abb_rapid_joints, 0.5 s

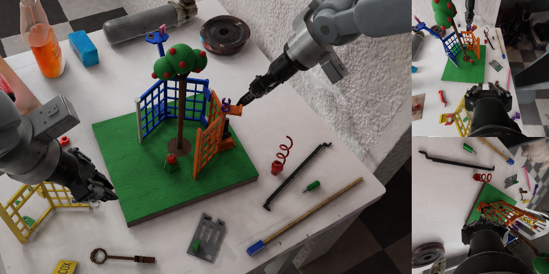R joints 43 63 -127 76 -51 23 29, 574 -167 116, 14 53 -84, -46 79 42, 0. L joints 122 46 -54 -101 -72 10 38, 436 154 169, 1 -47 -88, -99 -10 5, 22. Camera 66 184 845, 51 -28 -81, -38 -92 8
T_ROB_R: MoveAbsJ [43.0,62.6,-127.3,75.5,-50.5,23.4,29.1], vmax, fine, tool0;
T_ROB_R: g_MoveTo 0.0;
T_ROB_L: MoveAbsJ [121.9,46.0,-53.7,-101.0,-71.9,9.8,38.0], vmax, fine, tool0;
T_ROB_L: g_MoveTo 21.7;

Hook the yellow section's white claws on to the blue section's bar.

T_ROB_L: MoveAbsJ [128.1,46.7,-56.0,-81.8,-64.8,-8.6,56.5], vmax, fine, tool0;
T_ROB_L: g_MoveTo 21.1;
